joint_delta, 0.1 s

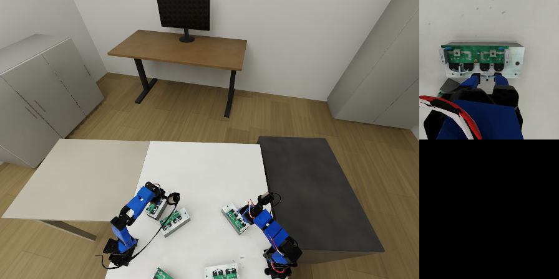R joints 60 -12 5 87 1, 149 -171 107, 11 11 -99, -75 -64 -16, 31. L joints -69 14 -17 92 12, 202 198 81, 1 0 -100, 95 -32 1, 24. Camera -80 -37 876, 64 3 -77, 7 -100 1

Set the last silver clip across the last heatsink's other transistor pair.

L490537463505485488
